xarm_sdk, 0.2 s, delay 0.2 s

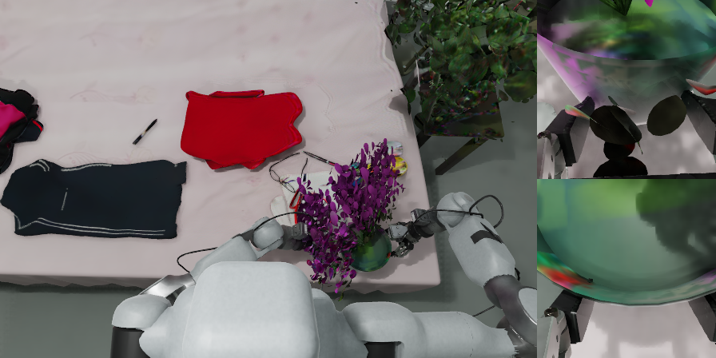R 262 -416 88, -19 41 -89, 98 12 -16, 67. L 249 -272 81, -5 -83 -55, -99 -3 14, 68. Camera 51 -12 1354, 33 -1 -94, 3 -100 2
right.set_servo_cartesian([261.6, -416.2, 88.0, -169.9, -25.2, 92.7])
right.set_gripper_position(568)
left.set_servo_cartesian([249.5, -271.5, 80.6, 166.2, -55.4, -76.7])
left.set_gripper_position(575)

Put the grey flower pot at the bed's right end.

right.set_servo_cartesian([306.0, -464.9, 76.2, -170.0, -26.6, 92.8])
right.set_gripper_position(561)
left.set_servo_cartesian([297.0, -336.5, 79.9, 167.3, -56.9, -77.1])
left.set_gripper_position(562)
